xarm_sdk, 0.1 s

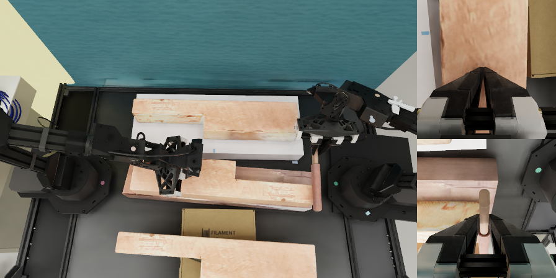R 70 -265 179, -37 1 -93, -5 -100 0, 11. L 0 86 160, -3 -49 -87, -100 5 1, 0. Camera -182 29 915, 35 1 -94, 2 -100 0
right.set_servo_cartesian([69.6, -264.8, 179.4, 179.7, 21.6, -2.7])
right.set_gripper_position(159)
left.set_servo_cartesian([0.0, 86.3, 160.4, 179.6, -29.5, -92.7])
left.set_gripper_position(0)

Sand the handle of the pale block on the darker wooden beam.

right.set_servo_cartesian([70.9, -263.4, 179.3, 179.8, 21.2, -2.9])
right.set_gripper_position(0)
left.set_servo_cartesian([-0.1, 91.9, 150.4, 179.5, -27.5, -92.4])
